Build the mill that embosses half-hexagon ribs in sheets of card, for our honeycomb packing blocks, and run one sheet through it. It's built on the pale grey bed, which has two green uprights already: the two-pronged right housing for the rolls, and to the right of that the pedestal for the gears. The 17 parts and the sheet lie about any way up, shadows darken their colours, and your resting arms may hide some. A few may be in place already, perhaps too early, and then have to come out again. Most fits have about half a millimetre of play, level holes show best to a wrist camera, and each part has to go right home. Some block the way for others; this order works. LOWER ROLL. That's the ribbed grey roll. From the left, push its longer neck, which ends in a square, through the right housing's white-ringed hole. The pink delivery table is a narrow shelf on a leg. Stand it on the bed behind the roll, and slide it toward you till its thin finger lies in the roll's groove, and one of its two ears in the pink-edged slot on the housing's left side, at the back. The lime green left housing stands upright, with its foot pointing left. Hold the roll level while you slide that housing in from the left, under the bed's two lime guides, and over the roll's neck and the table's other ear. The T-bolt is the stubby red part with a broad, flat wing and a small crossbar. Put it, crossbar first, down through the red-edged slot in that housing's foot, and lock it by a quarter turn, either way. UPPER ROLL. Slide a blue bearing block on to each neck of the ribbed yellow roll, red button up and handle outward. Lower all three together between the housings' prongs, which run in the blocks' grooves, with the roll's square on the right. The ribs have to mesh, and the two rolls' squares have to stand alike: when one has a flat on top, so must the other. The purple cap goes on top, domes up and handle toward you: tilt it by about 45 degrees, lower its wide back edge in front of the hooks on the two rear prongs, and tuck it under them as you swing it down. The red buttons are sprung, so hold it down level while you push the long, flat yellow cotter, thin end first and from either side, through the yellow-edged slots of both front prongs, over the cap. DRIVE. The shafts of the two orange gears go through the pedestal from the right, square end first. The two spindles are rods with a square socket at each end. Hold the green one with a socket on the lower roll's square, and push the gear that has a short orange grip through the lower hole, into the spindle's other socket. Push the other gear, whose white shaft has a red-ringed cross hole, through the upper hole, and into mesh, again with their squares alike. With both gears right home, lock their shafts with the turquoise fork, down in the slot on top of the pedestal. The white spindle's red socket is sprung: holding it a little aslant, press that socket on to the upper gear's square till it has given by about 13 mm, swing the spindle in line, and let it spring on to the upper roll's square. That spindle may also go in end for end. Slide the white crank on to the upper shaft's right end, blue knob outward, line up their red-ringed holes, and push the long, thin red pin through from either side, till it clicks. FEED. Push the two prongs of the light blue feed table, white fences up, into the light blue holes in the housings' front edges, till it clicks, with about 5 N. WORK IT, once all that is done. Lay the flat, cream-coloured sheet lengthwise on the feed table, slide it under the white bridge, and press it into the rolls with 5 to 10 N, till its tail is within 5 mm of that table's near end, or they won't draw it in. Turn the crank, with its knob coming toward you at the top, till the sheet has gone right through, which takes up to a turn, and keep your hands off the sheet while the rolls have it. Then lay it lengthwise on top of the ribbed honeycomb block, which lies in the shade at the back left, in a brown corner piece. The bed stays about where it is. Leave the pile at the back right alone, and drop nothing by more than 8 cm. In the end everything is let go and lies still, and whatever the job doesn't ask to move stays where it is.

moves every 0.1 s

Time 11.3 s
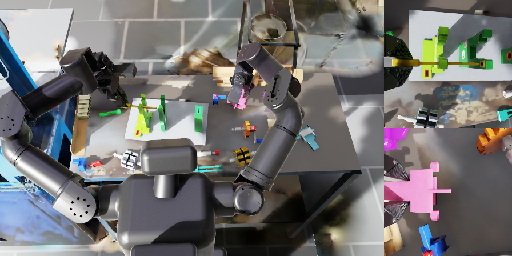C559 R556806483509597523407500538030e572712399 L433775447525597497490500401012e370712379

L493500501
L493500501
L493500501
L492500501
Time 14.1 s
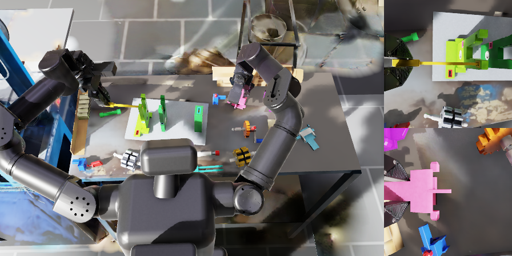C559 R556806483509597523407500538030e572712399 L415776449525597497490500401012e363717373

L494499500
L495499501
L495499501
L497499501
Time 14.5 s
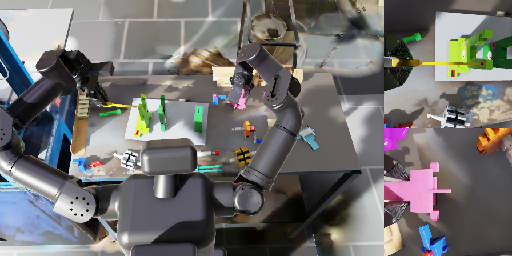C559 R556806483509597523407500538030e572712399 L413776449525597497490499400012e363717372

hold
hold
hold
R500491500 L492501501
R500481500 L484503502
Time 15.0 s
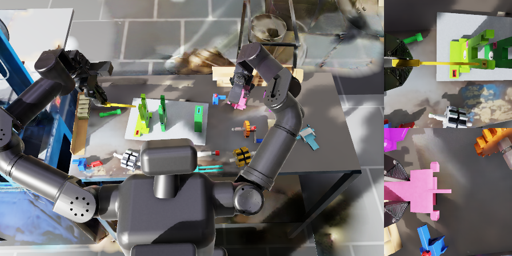C559 R556805482510597522407501538030e572712399 L411776449525597497489500401012e363718372

R500468503 L480516503
R500460505 L481528503
R499457505 L481535503
R498472504 L487523501
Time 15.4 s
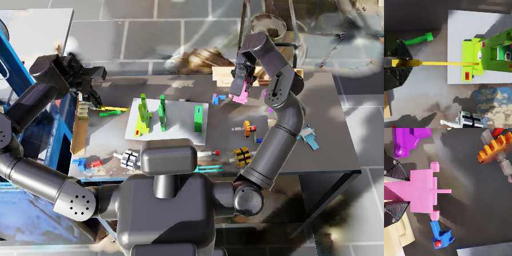C559 R556792482510597522407501538030e571707397 L404785451525597497490500401012e361721371

R488478502502498500490 L488523501
R477479498501497500490 L487528504500500501490
R469474498502496501490 L483536503
R480482500502497501490 L490524501
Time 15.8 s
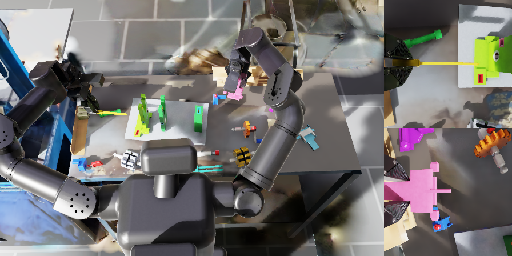C559 R548785481509597523406500534030e570703396 L399795452524597497490500401012e361725371

R478488499501497500490 L490524501
R470492496501497500490 L488528503500500501490
R460491495501495500490 L485535502
R475492497501497500490 L491523501
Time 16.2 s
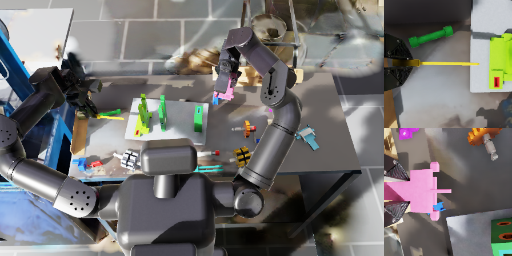C559 R537783479508597523405500530030e567700396 L394805453523597497490499401012e361728372

R475493498501497500490 L495520500e500512502
R470493497501497500490 L496521502e500513502
R461493495501495501490 L496527500500500500490
R475494497501497500490 L496518499
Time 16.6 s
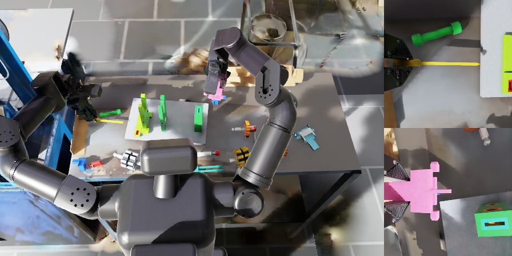C559 R526782477507597524403500525030e562699397 L392813454522597497490500401012e361732372

R476494497501497500490 L500511499
R469494497501497500490 L501509500
R461493495501496501490 L501510500
R475494497 L501507500
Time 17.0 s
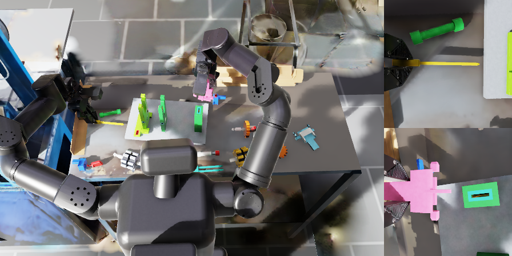C559 R514781475505597524402500521030e557697398 L392816454522597497490500401012e361733373

R476494497501497500490 L501504500
R469494496501497500490
R460493495501496500490e485503506
R476495497e493506505
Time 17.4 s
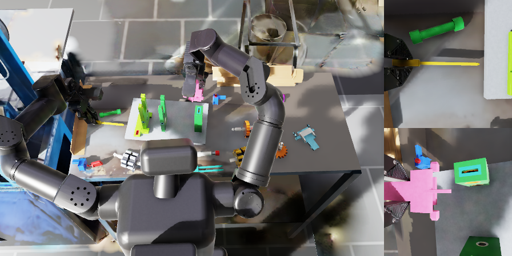C559 R503779473505597525401501517030e552697399 L392817454522597497490500401012e361733373

R474500497500497501490
R469502496500496501490
R461503494500495501490
R476501497
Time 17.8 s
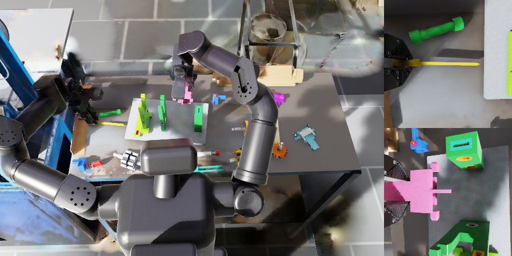C559 R492781471503597525401501512030e547700402 L392817454522597497490500401012e361733373

R485513499
R488524501501499500490e501517508
R487530497e501521510
R489519495
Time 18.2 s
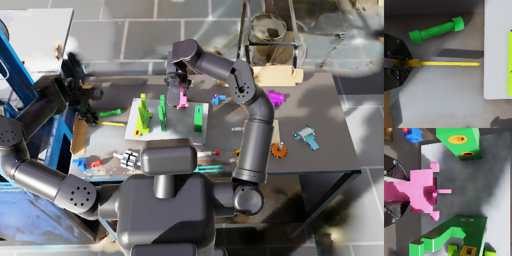C559 R487789471504597525401501510030e545705404 L392817454522597497490500401012e361733373

R496514499
R498513501
R500516500
R500513500e506513504
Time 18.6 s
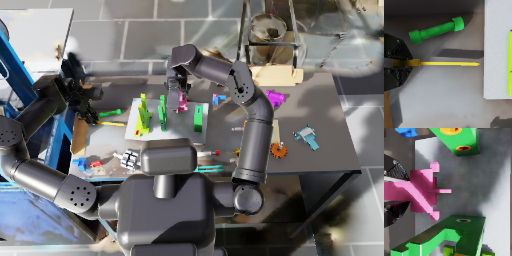C559 R487795471504597525400501510030e545707405 L392817454522597497490500401012e361733373

R500510501e507513504
R497507499
R498505500
R499505501
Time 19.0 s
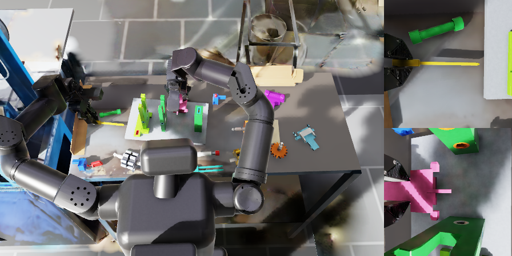C559 R487798471503597525401501510030e546711406 L392817454522597497490500401012e361733373

R499506501
R500506501e505509502
R500503501e505508502
hold
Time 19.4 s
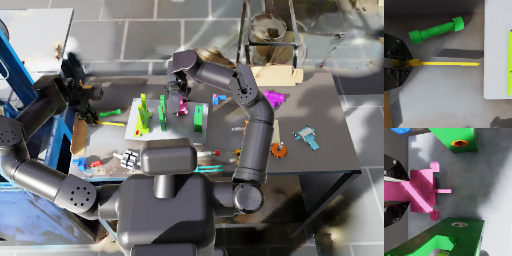C559 R487801471503597525400501510030e547714407 L392817454522597497490500401012e361733373

R499498501
R500498502
R500498502
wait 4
R500502500500499501490 L499502500
R500503500 L499504501
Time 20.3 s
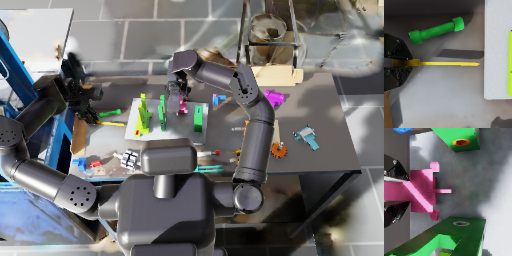C559 R487800471502597526400500510030e548714407 L392817454522597498490500401012e361733373

R500505499 L499505500
R499506498 L500505499
R500505498 L500503499
R500503499e504505501
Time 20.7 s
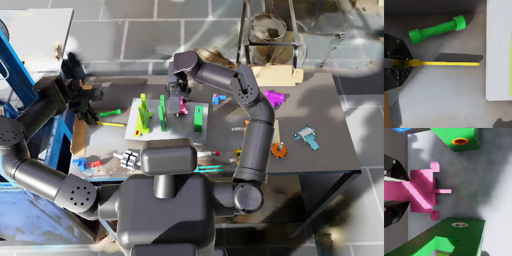C559 R487802471502597526400500509030e548714407 L392818454522597497490500401012e361733373

Re503505501
R499501499
R499500499
hold
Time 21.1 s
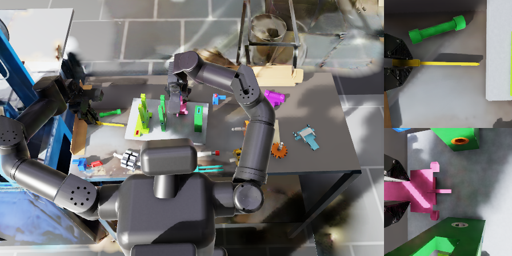C559 R487802471502597525400500509030e548715407 L392818454522597497490500401012e361733373

R500501499500500500520 L500501500500500501521
R500501499500500500520 L500501500500500501521
R500500500500500500517 L500500500500500500518
R500500500500500500507 L500499501500500500507
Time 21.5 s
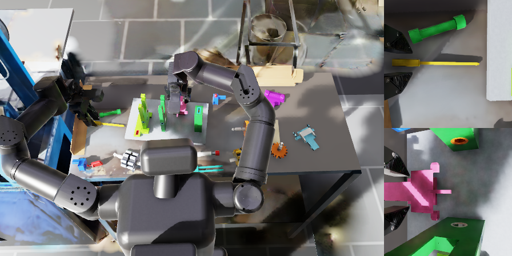C559 R487802471502597525400500509048e549715407 L392819454522598497490500401030e362733373

hold
hold
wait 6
R500491499 L498490500
R500481498 L496481500
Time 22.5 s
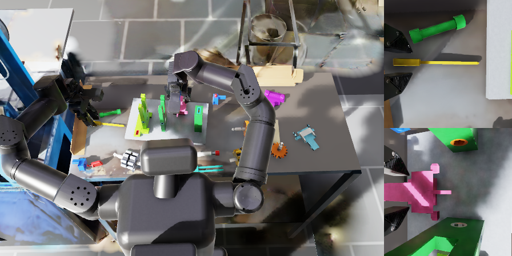C559 R487800470502597525400500510049e549714407 L392817453521598496489499401031e361733373

R499462497 L497463502500500499500
R499450496 L499450502500500497500
R498456498 L515459504502500495516
R499468499 L527475503502499495516
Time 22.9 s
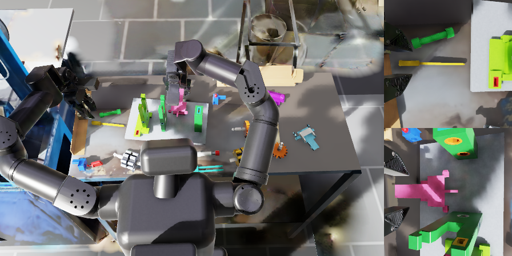C559 R486785468502597525400500509049e550708405 L395802454526596496490499401039e361729372

R500475499 L534485500500500495512
R500483500 L522490501500501496505e502503503
R500488500e504501500 L524494501501501496527e502506503
R500491499e504502500 L531499498499500495527
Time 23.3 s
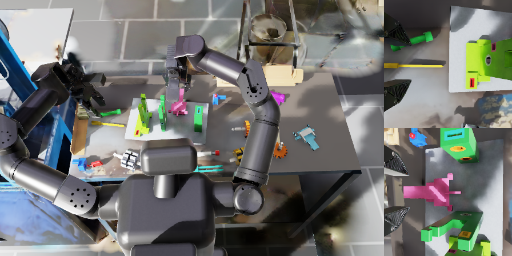C559 R487778468502597526400500510049e551706404 L406797454532595496490499401059e362729373

R498492499 L537499497499500495520
R499495499 L525499499500500497507
R500497500 L526499499500501496520
L532499499500500495519
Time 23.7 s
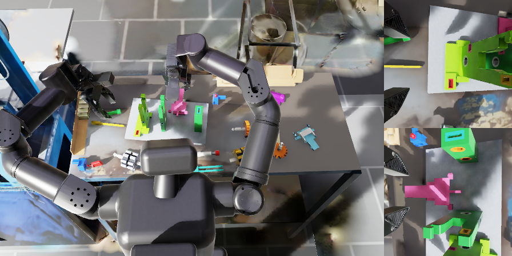C559 R487777468502597525400500509049e551706404 L418796453538592496490499400081e363729375

L538499498499500495515
L525499499499501496506
L525500499500501496500e504507506
L531500499500500495500
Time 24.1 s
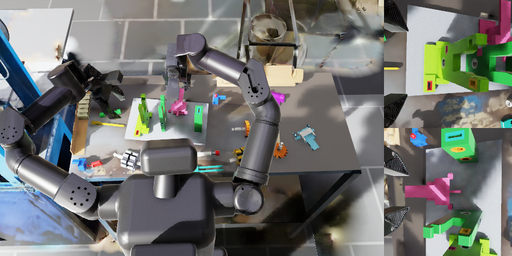C559 R486776468502597525400500509049e551706404 L429795453544590495490500400091e365730378

L535501497499501495500
Re503505502 L524502498499500497500
Re503506502 L519503499
R499502500 L517505499500500498500
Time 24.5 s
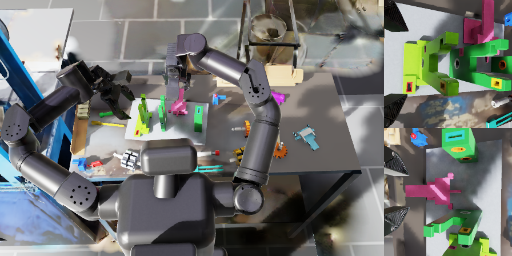C559 R486776468502597525400499509049e551707404 L439796453548588495491499400091e367731381

L517505498
L513505499
L511504499500501499500
L508503499e502507502
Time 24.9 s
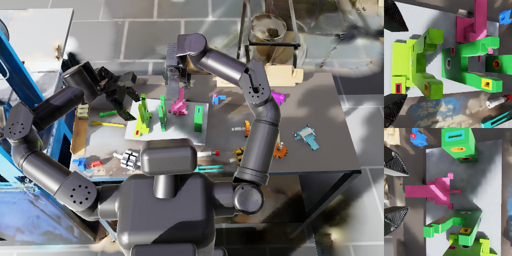C559 R486776468502597525400499509049e551707404 L444797452549587494490499401091e369732383

L506505499
L506507498
L505509499
L504508500
